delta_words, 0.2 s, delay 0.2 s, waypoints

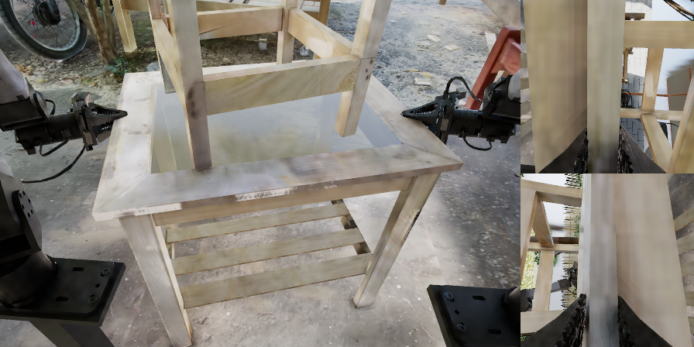R 349 395 631, -87 20 45, 23 97 1, 24. L -304 398 615, 88 9 47, 8 -100 3, 20. Camera 388, 1 67 74, 100 -2 0

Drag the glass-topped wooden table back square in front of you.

R left 5 up 5 near 40 tipnear 3 ccw 1 tipleft 7 close 15 L up 2 away 2 tipnear 2 ccw 1 tipleft 1 close 12
